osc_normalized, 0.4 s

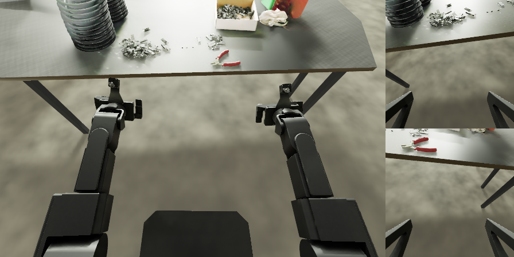R 607 -272 115, 85 -7 -52, 0 -99 15, 99. L 617 275 127, 86 8 -50, 1 -99 -14, 99. Base. Camera 217 25 622, 50 0 -87, 0 -100 0

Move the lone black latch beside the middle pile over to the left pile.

[0.000, 0.000, 0.000, 0.000, 0.000, 0.000, -0.98, 0.000, 0.000, 0.000, 0.000, 0.000, 0.000, -0.98, 0.119, -0.029, 0.000]
